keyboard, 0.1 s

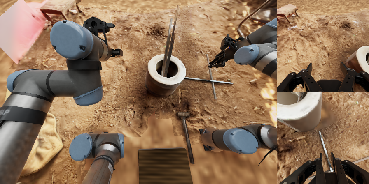R 523 535 451, -24 96 12, 44 -1 90, 30. L -147 377 380, -2 76 65, 100 1 3, 87. Camera 749, 1 91 40, 100 -1 0

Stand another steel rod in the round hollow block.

R> d8 f24 s1 q2 l1 z2
